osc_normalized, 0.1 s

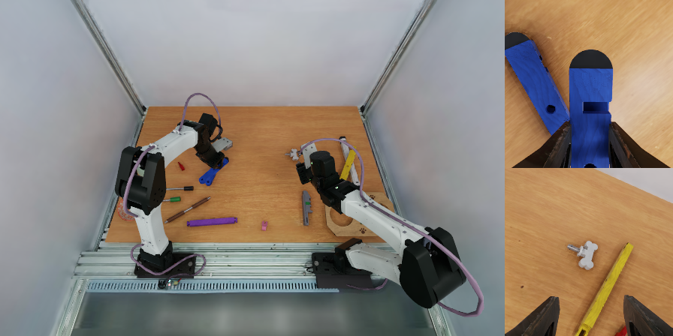R 334 -193 157, 82 10 -56, 29 -92 25, 45. L 369 144 76, 6 -24 -97, -64 -76 15, 26. Camera -107 4 858, 51 0 -86, 0 -100 0

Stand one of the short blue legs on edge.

[-0.004, 0.057, -0.011, -0.055, -0.055, 0.074, 0.04, -0.041, -0.049, 0.026, -0.025, 0.021, -0.087, 1.00]
